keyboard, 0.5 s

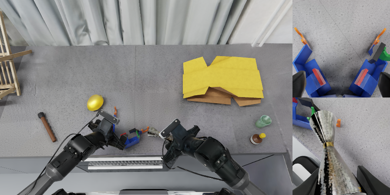R 88 702 197, -33 86 39, 73 -2 68, 42. L -124 753 250, 32 81 50, 84 0 -55, 87. Camera 864, 0 88 47, 100 0 0

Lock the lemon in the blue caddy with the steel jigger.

R> x10 L> d5 f12 w7
